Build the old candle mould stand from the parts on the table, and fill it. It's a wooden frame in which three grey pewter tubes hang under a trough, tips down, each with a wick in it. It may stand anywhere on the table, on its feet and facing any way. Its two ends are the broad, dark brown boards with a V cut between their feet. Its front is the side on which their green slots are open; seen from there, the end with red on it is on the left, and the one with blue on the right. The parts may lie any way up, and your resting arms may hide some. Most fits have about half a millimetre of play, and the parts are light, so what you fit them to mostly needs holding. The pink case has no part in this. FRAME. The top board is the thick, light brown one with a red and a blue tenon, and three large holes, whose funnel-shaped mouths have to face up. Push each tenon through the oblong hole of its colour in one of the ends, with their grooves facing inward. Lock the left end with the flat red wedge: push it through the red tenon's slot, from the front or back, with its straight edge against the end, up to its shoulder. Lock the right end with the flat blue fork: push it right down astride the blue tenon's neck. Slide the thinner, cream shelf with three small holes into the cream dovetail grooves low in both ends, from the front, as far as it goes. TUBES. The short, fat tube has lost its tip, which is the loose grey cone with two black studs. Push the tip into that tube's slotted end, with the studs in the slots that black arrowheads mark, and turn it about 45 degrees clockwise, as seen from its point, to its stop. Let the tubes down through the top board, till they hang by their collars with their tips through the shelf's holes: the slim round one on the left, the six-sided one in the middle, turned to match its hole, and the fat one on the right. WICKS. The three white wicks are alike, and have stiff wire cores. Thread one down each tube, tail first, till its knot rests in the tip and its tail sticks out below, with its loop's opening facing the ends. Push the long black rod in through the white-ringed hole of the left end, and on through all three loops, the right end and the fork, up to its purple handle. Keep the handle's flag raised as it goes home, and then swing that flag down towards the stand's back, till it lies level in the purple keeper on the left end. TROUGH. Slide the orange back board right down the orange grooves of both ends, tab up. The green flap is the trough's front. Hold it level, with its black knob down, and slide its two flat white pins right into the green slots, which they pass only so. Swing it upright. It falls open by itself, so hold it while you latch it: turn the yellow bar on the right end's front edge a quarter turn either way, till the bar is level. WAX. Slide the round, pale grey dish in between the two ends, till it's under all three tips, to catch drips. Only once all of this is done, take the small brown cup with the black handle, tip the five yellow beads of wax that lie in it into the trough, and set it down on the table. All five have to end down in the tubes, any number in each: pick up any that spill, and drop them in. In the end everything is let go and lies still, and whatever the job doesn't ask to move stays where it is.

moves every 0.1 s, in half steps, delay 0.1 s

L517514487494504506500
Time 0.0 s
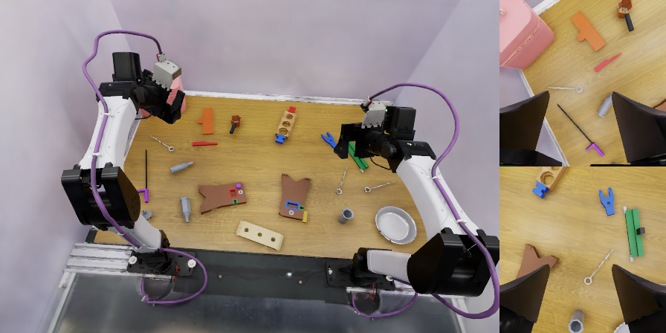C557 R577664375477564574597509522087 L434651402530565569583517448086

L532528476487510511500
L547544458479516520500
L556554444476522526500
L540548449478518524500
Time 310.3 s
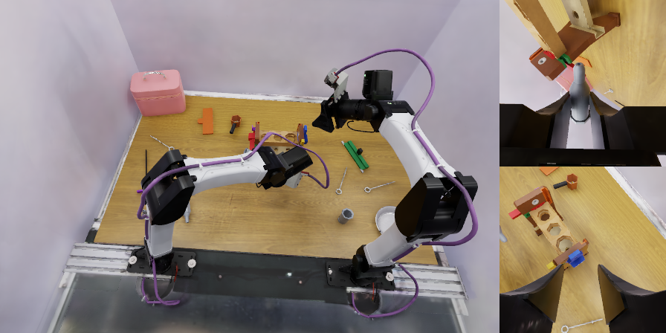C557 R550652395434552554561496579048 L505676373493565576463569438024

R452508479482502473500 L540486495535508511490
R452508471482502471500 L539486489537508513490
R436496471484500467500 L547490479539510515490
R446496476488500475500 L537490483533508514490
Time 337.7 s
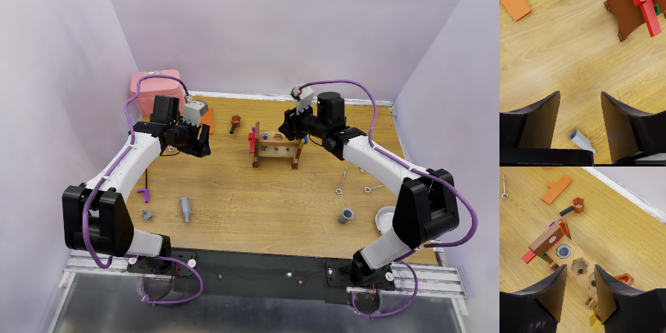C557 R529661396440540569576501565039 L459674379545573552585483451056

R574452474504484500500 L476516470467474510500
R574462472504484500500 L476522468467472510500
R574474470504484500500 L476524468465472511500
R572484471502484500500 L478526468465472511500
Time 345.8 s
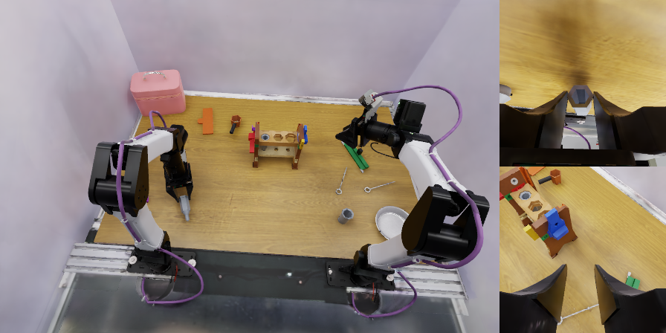C557 R572661389434537565570500571039 L442705351502599486597501523035

L536374580533508516490
L539376573535506517490
L539378567535504517490
L542378559535502515490
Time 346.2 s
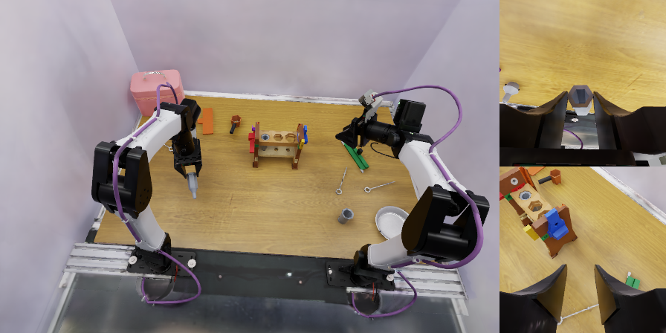C557 R572661389434537565570500571039 L449690363499600502599501516035

L544378555535500515490
L548380549537498513490
L549378540537496511490
L550374530541496507490
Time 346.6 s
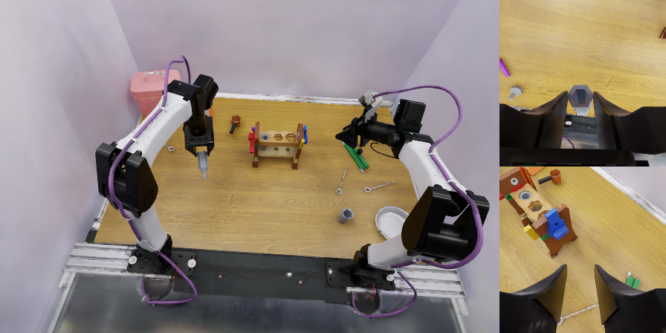C557 R572661389434537565570500571039 L461670374495597523599502511035

L548370525542494505490
L549368514544494503490
L549366510546494499490
L553374512548494496490
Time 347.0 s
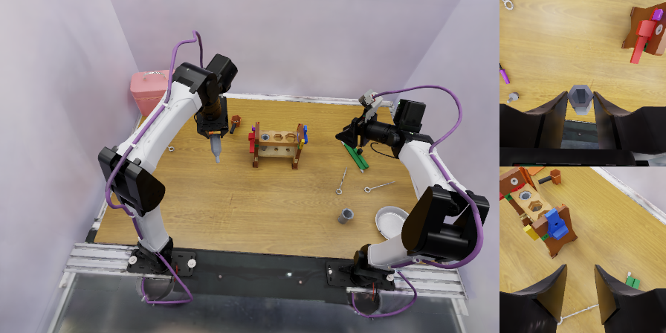C557 R572661389434537565570500571039 L473651377497591542600500508035

L555380516552496494490
L556402528550496496490
L557420538550496496490
L547438545544496497490
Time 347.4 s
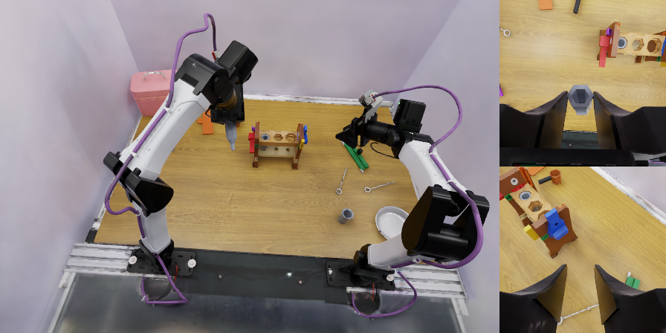C557 R572661389434537565570500571039 L485636377502580560600495502035

L552452558546496497490
L559454572550498494490
L562456574552498492490
L566472577550500496490
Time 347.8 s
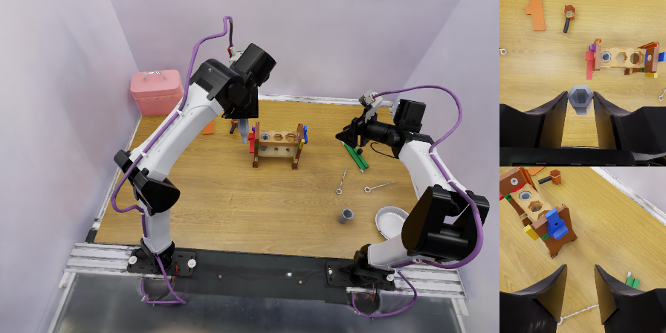C557 R572661389434537565570500571039 L494634381504571570600496499035

L568484581550500500490
L558480574546500499490
L561484572546500501490
L563482570550498498490
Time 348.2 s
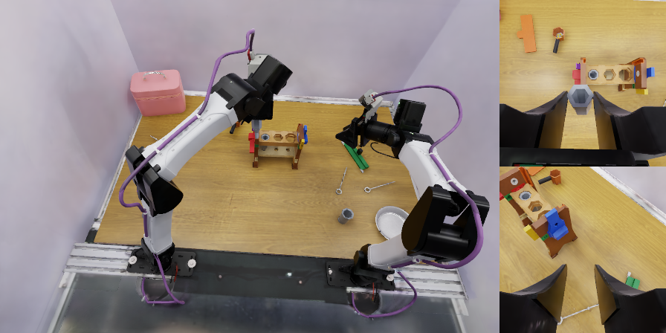C557 R572661389434537565570500571039 L504639389505561579600499495035

L548472557544496497490
L552480552546496497490
L552480550548494496490
L553488544550494496490
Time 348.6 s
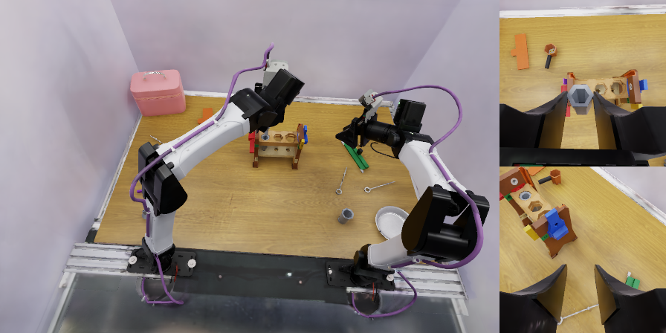C557 R572661389434537565570500571039 L512644394506551586600503491035

L555492538550492496490
L548490531550490492490
L536484527547488490490
L520468525539488489490
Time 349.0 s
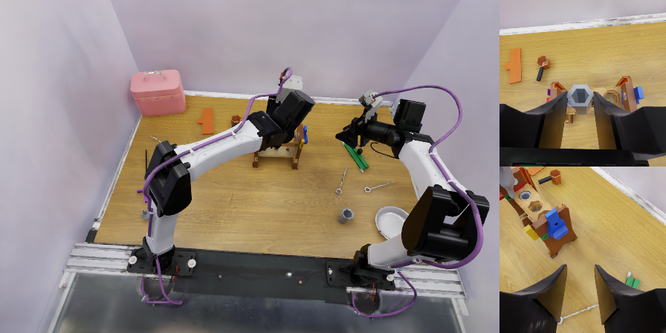C557 R572661389434537565570500571039 L520651396506540592599508490035

L512460521535488487490
L505460518531488488490
L501470510527488488490
L500478506523490490490
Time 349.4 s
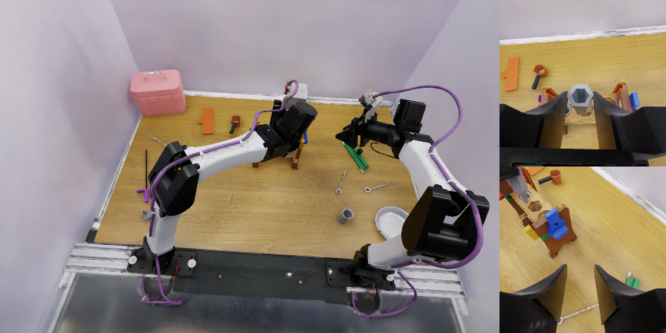C557 R572661389434537565570500571039 L524654397505529596599509492035

L499474508519490491490
L495474510517490491490
L493476511515490491490
L493482509513492491490
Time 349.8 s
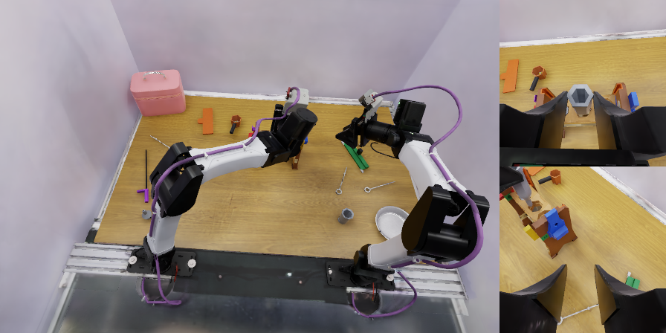C557 R572661389434537565570500571039 L525656397504524597599509493035

L493486509511492491490
L495486508511492491490
L495480508511492491490
L492476507511492491490
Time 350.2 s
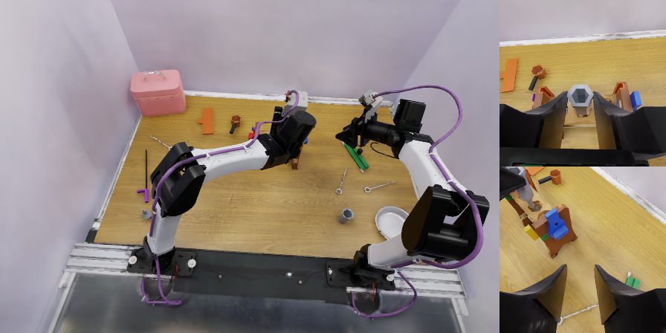C557 R572661389434537565570500571039 L525659397504523597599509494035

L492472507511494491490
L492470507512494493490
L492468507510494493490
L492466507509494491490
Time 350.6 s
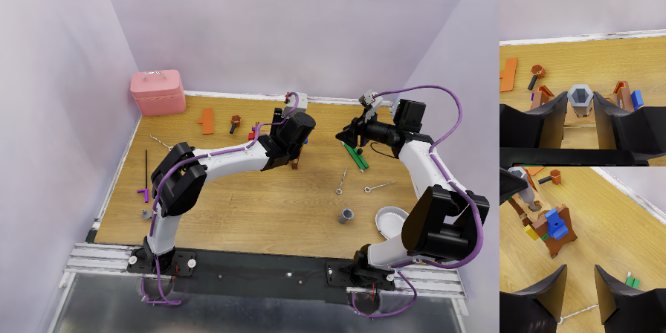C557 R572661389434537565570500571039 L525659397504523597599509494035

L492468507510494493490
L494472504508494493490
L494476502506496496490
L496482500
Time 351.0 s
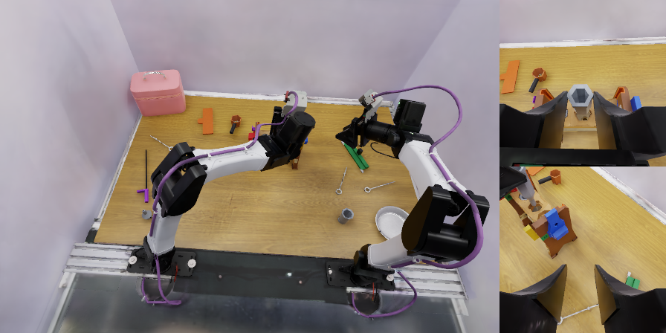C557 R572661389434537565570500571039 L525657398502520598600507497035

L498486500
L500488500
L500490500
L500490498
L500490498
L500490500
L500490500
L500490500
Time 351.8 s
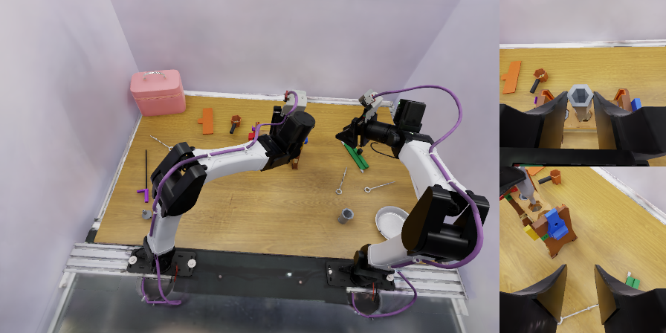C557 R572661389434537565570500571039 L524657398501519598600507498035

L500492500
L502496500
hold
hold
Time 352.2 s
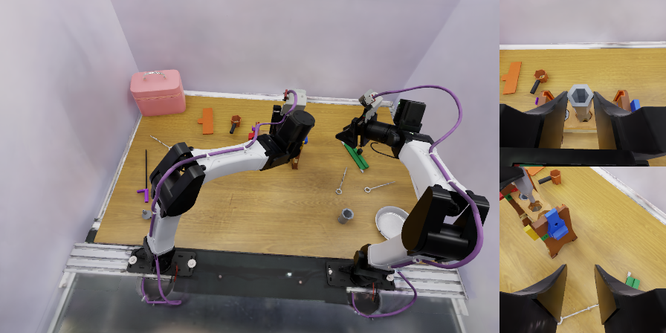C557 R572661389434537565570500571039 L524655398501518598600506498035

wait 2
L500504500
L500504500
L500524500
L498540500
L498552500
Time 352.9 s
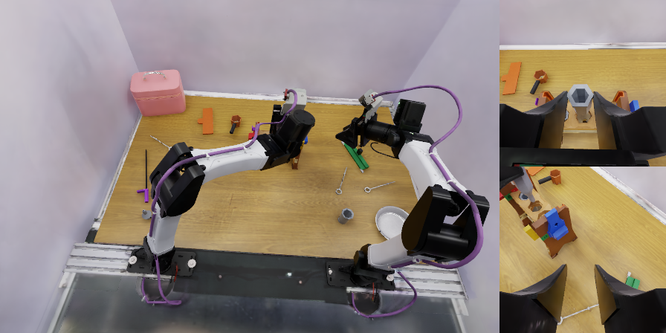C557 R572661389434537565570500571039 L524655398501518598600506498035

L498552500
L500552502
L502548504
L500554502
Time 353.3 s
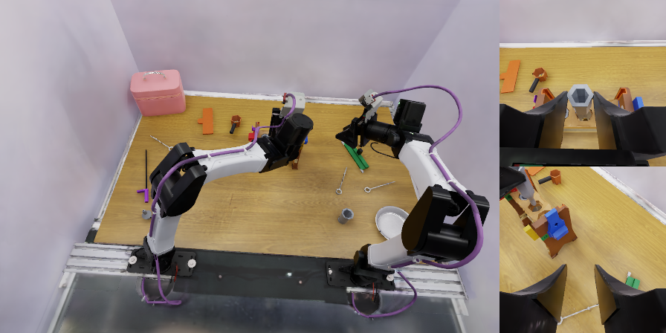C557 R572661389434537565570500571039 L524658398501518598600505498035

L500558502
L502560502
L502560502
L504562502496502502490
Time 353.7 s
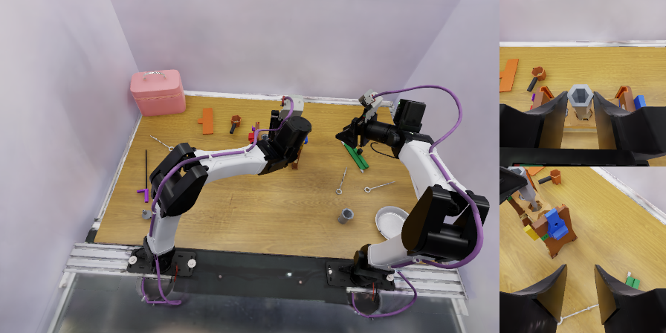C557 R572661389434537565570500571039 L523660398502517599600504498035

L502564502
L504560504
L504556502
L506556502496502504490
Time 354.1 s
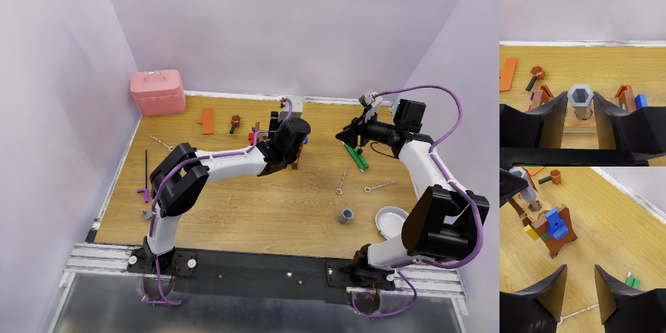C557 R572661389434537565570500571039 L523661398502517599600503498035

L504556502496502504490
L504556502494502504490
L504552502494502506490
L504530500
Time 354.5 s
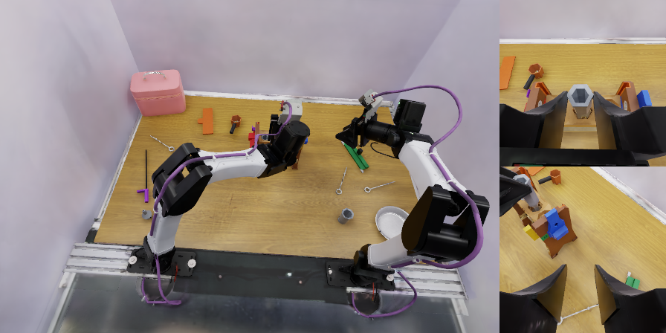C557 R572661389434537565570500571039 L524665398502518598600505497035

L502508500
L500492500
L500490500
L498492500
